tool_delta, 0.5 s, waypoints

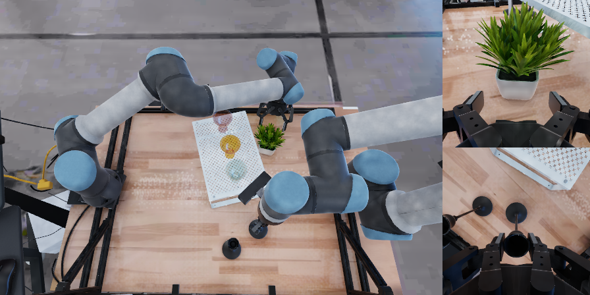R 119 770 133, 1 100 0, 73 -1 68, 31. L 196 963 532, -20 54 -82, -97 -1 24, 85. Camera 1031, -1 91 42, 100 1 0

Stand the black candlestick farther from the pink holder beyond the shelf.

R378603506501501502470 L500500500500500500501
